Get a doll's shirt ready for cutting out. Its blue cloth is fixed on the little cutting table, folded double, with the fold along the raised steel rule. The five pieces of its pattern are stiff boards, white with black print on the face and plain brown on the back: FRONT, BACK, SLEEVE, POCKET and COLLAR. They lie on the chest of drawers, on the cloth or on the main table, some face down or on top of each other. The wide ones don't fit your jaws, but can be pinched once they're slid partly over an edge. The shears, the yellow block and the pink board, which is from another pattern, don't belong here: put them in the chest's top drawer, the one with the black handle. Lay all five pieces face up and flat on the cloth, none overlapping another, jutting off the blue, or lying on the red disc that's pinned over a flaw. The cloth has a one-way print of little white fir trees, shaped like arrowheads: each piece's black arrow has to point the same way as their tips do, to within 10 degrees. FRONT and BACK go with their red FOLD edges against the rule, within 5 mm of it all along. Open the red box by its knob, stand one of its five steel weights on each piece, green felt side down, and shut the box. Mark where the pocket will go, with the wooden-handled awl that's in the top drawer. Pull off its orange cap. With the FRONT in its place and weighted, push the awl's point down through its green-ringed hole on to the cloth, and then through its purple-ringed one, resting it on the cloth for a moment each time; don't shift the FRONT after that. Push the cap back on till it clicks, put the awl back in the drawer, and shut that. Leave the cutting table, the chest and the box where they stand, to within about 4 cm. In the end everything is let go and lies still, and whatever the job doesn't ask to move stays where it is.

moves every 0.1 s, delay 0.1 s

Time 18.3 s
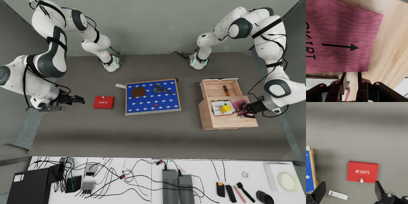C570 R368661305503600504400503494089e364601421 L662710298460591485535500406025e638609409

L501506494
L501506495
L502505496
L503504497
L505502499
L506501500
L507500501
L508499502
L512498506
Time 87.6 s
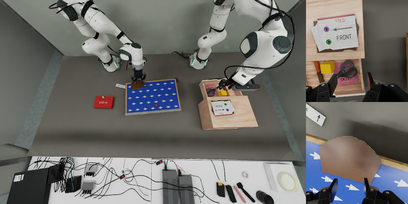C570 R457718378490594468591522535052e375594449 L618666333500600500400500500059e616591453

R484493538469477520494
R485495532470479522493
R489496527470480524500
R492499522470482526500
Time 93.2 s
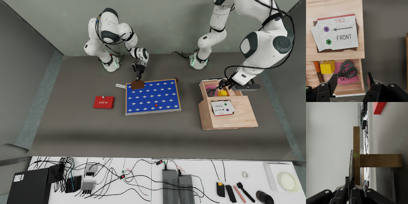C570 R450729388478500403500600500006e419622436 L618666333500600500400500500059e616591453

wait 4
R500492504
R500483506
R501463509499502492494
R500445509498505483494
R500445504497508471494
R500452498496511461494
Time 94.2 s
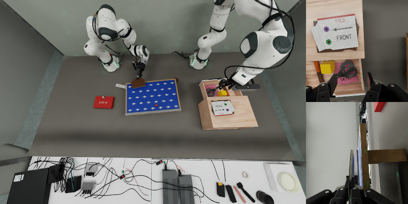C570 R452722391478502402508600501006e415617438 L618666333500600500400500500059e616591453

R500464493495513456494
R500474491495514454494
R503480490495516454494
R506483490494517454494
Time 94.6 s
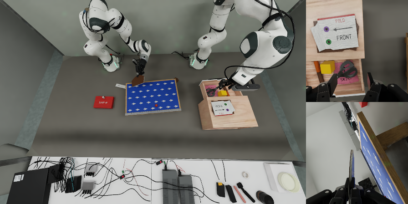C570 R454711389473509404547588495006e405608442 L618666333500600500400500500059e616591453

R509483490494519454494
R510484490493520454494
R511485489492522454494
R512486488492523455494
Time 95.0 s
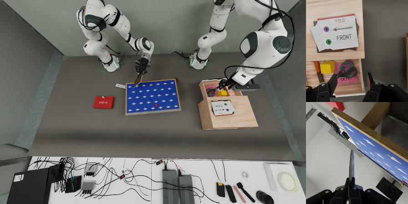C570 R458706385467518407579558483006e401605443 L618666333500600500400500500059e616591453

R513488487491524456494
R513489487491524456494
R513491487490525457494
R514492487490526457494
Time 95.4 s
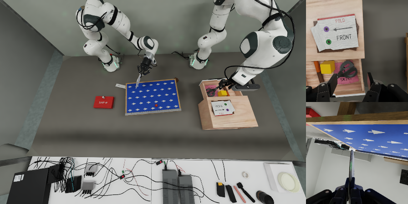C570 R463701381460526412592518464006e400605442 L618666333500600500400500500059e616591453

R514494487489528458494
R515496488489529459494
R516499488488530461494
R517502488488531462494
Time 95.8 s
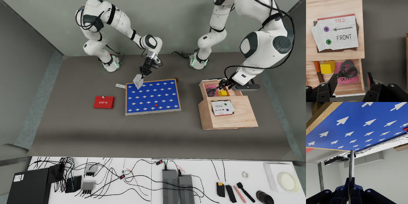C570 R467697376455535418580475446006e400605441 L618666333500600500400500500059e616591453

R518506488488532463494
R518508488487533463494
R518509489487534465494
R518510490486535466494
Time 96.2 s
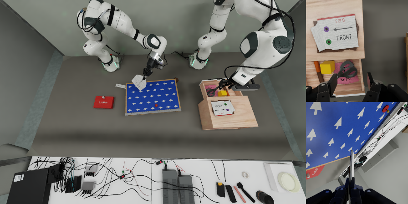C570 R472695372450543425548442435006e403608438 L618666333500600500400500500059e616591453

R518510491486536467494
R517510493485537468494
R516510494484538470494
R516510496484539472494
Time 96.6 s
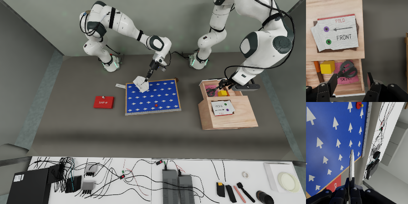C570 R477695367447552433504423437006e407611435 L618666333500600500400500500059e616591453

R515511497483540473494
R515513498483541474494
R514515498483541475494
R513516499483541476494
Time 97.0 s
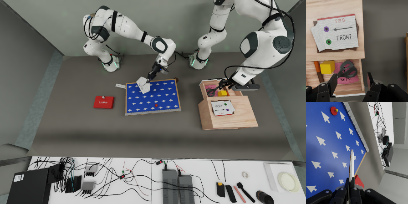C570 R480695363443559442461419456006e411616432 L618666333500600500400500500059e616591453

R511529501485537480494
R510541503487534484494
R506549506492524491494
R504553507495517496494
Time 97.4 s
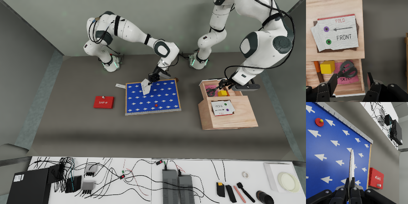C570 R483700361441564452434427483006e416622429 L618666333500600500400500500059e616591453

R503544508498511499494
R503534508499508499494
R503521508499507499494
R502512508499507500494
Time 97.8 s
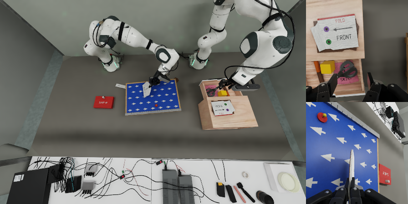C570 R484711361439564454432428489006e419627427 L618666333500600500400500500059e616591453

R501508508499507500494
R500508508499507500494
R500509508499507500494
R499509508500507501494
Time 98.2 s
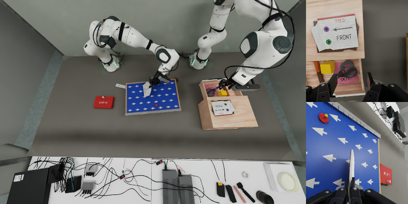C570 R484712361439565454431428490006e420628427 L618666333500600500400500500059e616591453

R500508507500506501494
R500505505500504501494
R500503502
hold
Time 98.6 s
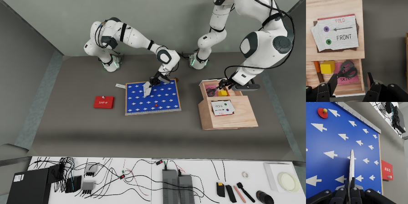C570 R484714363437565457431428493006e422630428 L618666333500600500400500500059e616591453

R499498500
R498498500
R499498500
hold
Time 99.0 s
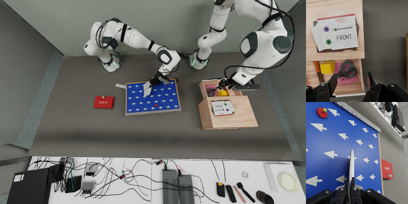C570 R485714363437564457431428494006e422631428 L618666333500600500400500500059e616591453

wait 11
R498500500500499501514
R498500500500499501511
R499501500500499500511
hold
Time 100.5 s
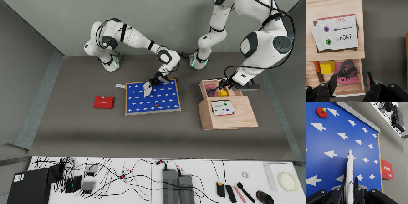C570 R484714363436564457431428494017e422631428 L618666333500600500400500500059e616591453

hold
hold
R501501498
R502501498
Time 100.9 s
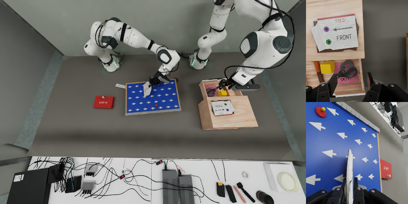C570 R484714363436564457431428494016e422630428 L618666333500600500400500500059e616591453

R502501498
hold
hold
R501501500500500500516
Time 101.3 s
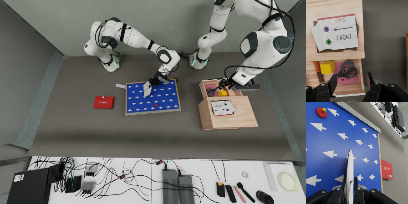C570 R484714363437565457431428493016e422630428 L618666333500600500400500500059e616591453

R502501500500500500516
R504506500500500501525
R506510500500500501512
R509516500500500501510
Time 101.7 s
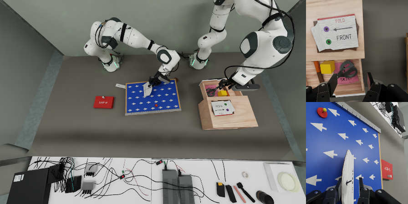C570 R484714363437565457431428493039e422630428 L618666333500600500400500500059e616591453

R513522500
R515526500
R517528499
R520521499
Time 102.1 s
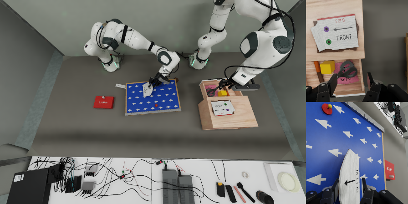C570 R485719363437565457431428492044e423633427 L618666333500600500400500500059e616591453

R522514499
R525507499497501500500
R526502499497501501500
R523500499497502502500
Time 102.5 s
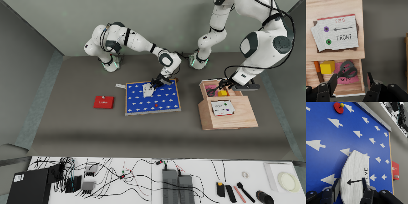C570 R490723364438566458430429491044e426638427 L618666333500600500400500500059e616591453

R521500499497502502500
R515502499497501502500
R510502499498501503500
R505501498498501503500
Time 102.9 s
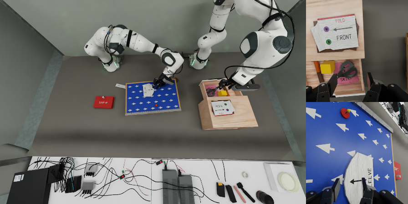C570 R495723364439567458429430492044e429643428 L618666333500600500400500500059e616591453

R503500498498501503500
R503500498497501503500
R502500499497501503500
R504500499498500502500
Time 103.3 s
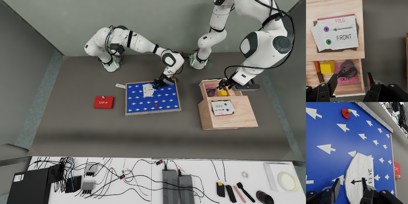C570 R495723364437566458430429492044e430645428 L618666333500600500400500500059e616591453

R505499499
R505496497
R503494496
R501494497
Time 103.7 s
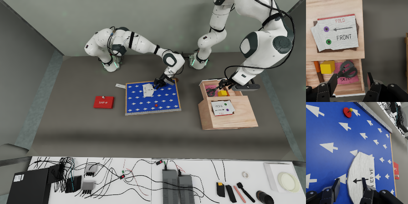C570 R496724365436564457432427493044e432648429 L618666333500600500400500500059e616591453

R500497498
hold
R498501500
R498501500
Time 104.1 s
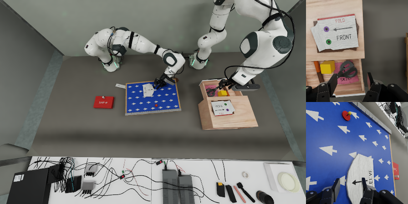C570 R496723364437564457431428493044e432648429 L618666333500600500400500500059e616591453

R498501500
R498501500
R498501500
R498501500
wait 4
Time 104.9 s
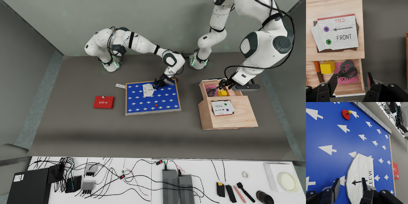C570 R496724364436564457432427493044e432648429 L618666333500600500400500500059e616591453

R501498501
R501498501
hold
hold
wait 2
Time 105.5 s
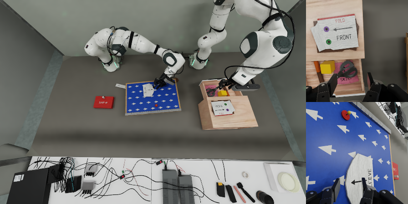C570 R496723364437564457431428493044e432648429 L618666333500600500400500500059e616591453

hold
hold
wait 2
R506494501 L506503499499504502500
R511487501 L511506497499508503500
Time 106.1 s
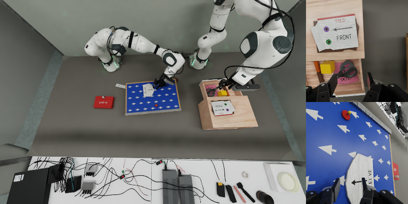C570 R496723364437564457431428493044e432647429 L618666333500600500400500500059e616591453

R512462500499499497500 L525514493496518507500
R511440499499498495500 L536521488494526511500
R489441496501499493500 L544528485492533515500
R475453497503500494500 L533523488494524513500
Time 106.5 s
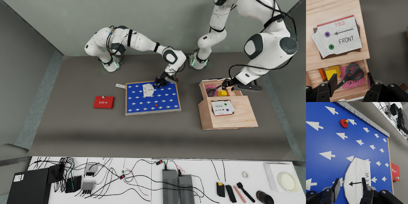C570 R499714362441567455428431493044e430644430 L626669332496600498402496519059e617591453

R447466493506501492500 L532526485493526513500
R449485496506502494500 L516519485495518510500
R431487494507504491500 L521523481493523512494
R418485495508505489500 L530527478491528513494
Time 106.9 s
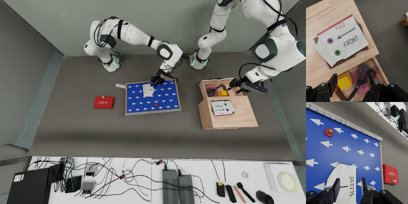C570 R490702358446572456423436491044e418626428 L637674331485599494410489542059e621591451

R408481494509506486500 L541532476488534515493
R399475493509507485500 L549536474486536516500
R397472493509506484500 L551537472484536516500
R398472494510505484500 L551536468482536515500
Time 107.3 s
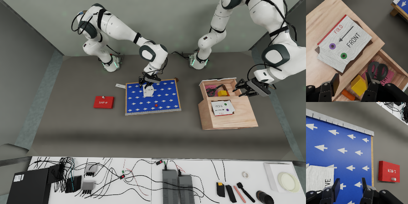C570 R466697352453581464416447491044e397607431 L649682329471595491431486571052e627592445

R402472493510505484500 L545539465481535514500
R405472492510505483500 L540543464481535514500
R410472490510504483500 L519546467486527512500
R414472488510504482500 L501546470490519509500
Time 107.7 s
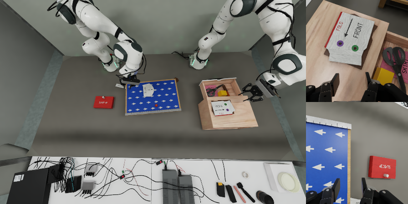C570 R434688347463589474409459492044e375596443 L664693324457589486462496592052e637596434

R416471486510504482500 L489536475495510507500
R419470484509504482500 L484525478497505504500
R420469483509504482500 L488513482498502503500
R422468481509505482500 L492506484498501502500
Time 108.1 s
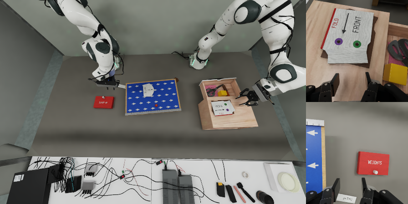C570 R405681343474595484404473494044e362593454 L663703321450586488473498596052e642600427

R424468481509505482500 L496504486498501502500
R425468481510504483500 L497505487
R436468481509503484500 L497505488
R447469481508503486500 L497506488
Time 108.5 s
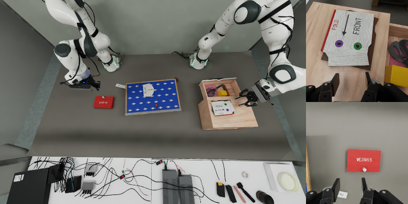C570 R378674338488599494401488498044e356593458 L662703320450586488473499596052e642600426

R467474482506502489500 L498506489
R482480483505501492500 L500506491
R497487484504500494500 L501505494
R505491485503499495500 L502503497
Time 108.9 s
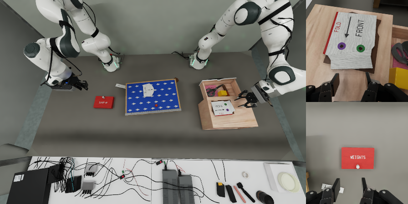C570 R364669337496600498400496501044e354593458 L661704317449585487474499597052e643601425

R507493486502499496500
R507493488502499496500 L501498501
R507492488502499496500 L500497502
R507491488502499496500 L499497502
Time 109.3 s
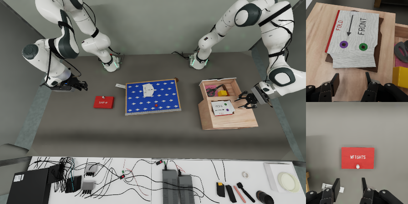C570 R364669336497600499400497501044e355593456 L662705316449585487474499597052e644602423

R504491488501499497500 L498498503
R502491488 L498498503
R501491491 L498498503
R501493495 L499498503
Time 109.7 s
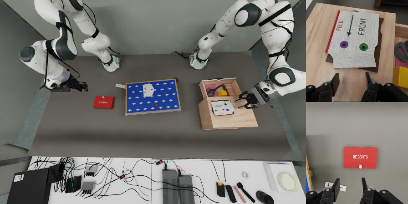C570 R365668334499600501400499500044e356593453 L662705316449585486474500597052e644602423

R501495499 L499498503
R501497502 L499498503
R501499503 L499498503
R501500503 L499498503
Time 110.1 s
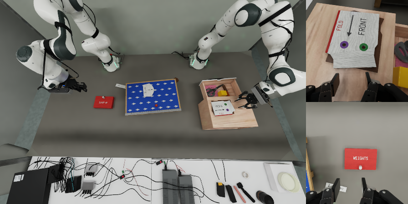C570 R365667332500600501400500500044e356593451 L662705316449585486474500597052e644602423

R501500503 L499499503
R501500503 L499500503
R501500503 L499500503
R501500503 L499501502
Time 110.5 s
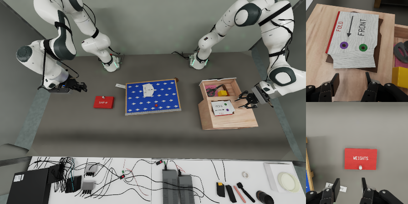C570 R365667332500600501400500500044e356593452 L662704316449585487474500597052e643601424

R500500503 L499501502
R500500503 L499501502
R499500503
R499500503
R500500502
hold
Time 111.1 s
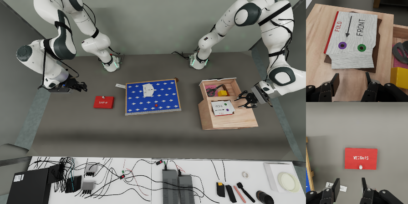C570 R365667333500600501400500500044e356593452 L661704317448585487474499597052e643601424

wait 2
R499501498
R499501498
R499501498 L501505499
R499501498 L501509499
R499500498 L502512499
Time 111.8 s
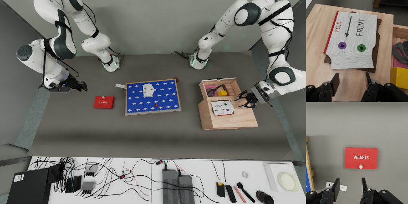C570 R365667334500600501400500500044e356593453 L661704317448585487474499597052e643601424

R499500498 L502514498
R499500498 L502513497
R499500498 L502512496
R499500498 L502511495
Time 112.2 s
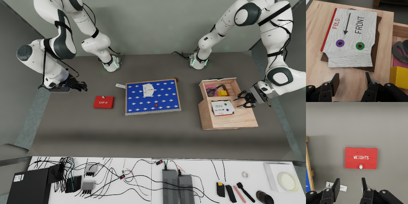C570 R365667333500600501400500500044e356593453 L661707318449585487473498596052e643601424

L502510494
L502510494
L502510494
L502511493
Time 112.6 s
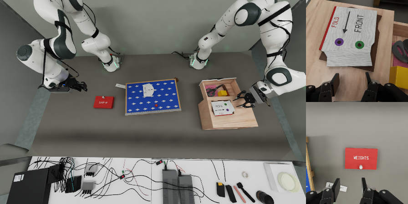C570 R365666333500600500400500500044e356593453 L661708319449585487473498596052e643601424

L502511493
L502512493
L501512493
L501511492
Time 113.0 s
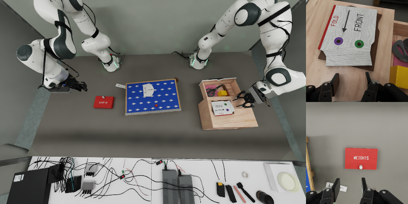C570 R365666333500600500400500500044e356593453 L661709319449585487473498596052e643601424

L501509492
L502508492
L501508492
L501508492
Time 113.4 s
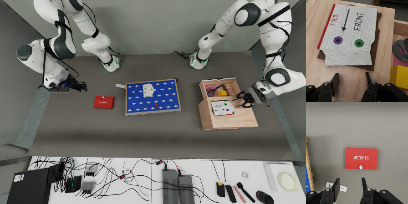C570 R365666333500600500400500500044e356593453 L661709319449585487473498596052e643601424

L501507493
L501505494
L501503495
L501503495
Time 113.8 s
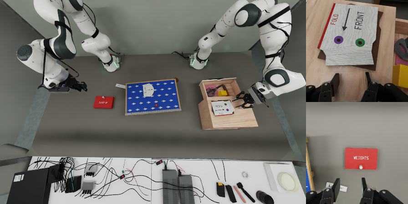C570 R365666333500600500400500500044e356593453 L661710318449585486474500596052e644602423

L498503494
L494502494
L490501493
L487503493
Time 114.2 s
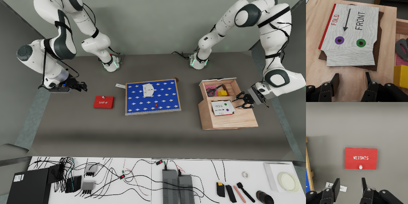C570 R365667333500600500400500500044e356593453 L661710318449585486474500597052e644602423

L485503493
L484501494
L484501496
L483500497
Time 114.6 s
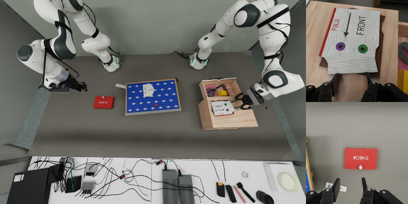C570 R365667333500600500400500500044e356593453 L658710316449585486475501597052e643602422

L486500498503497494500
L489499500505497487500
L492499503507497480500
L494497508509498476500
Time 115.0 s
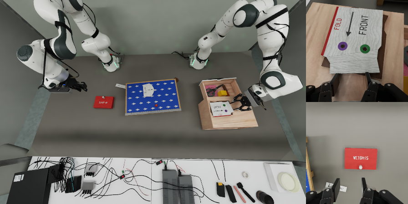C570 R365667333500600500400500500044e356593453 L655710313453587486474501597052e641602422

L495496510509499474500
L498496512508499473500
L500495514508499473500
L502495515508498473500
